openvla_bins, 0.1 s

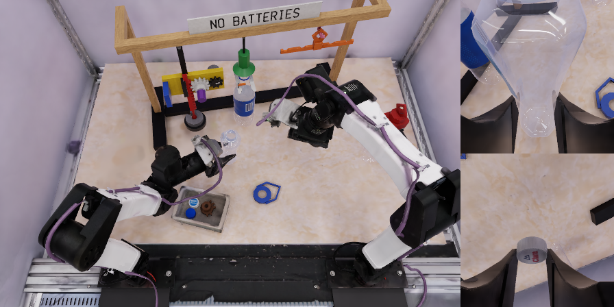R 222 -42 881, -12 21 97, 24 -94 24, 29. L -4 -10 928, 85 -44 28, 50 84 -21, 34. Camera 960, -4 -49 -87

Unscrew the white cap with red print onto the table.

129 132 138 124 129 120 0 123 130 128 123 133 132 0
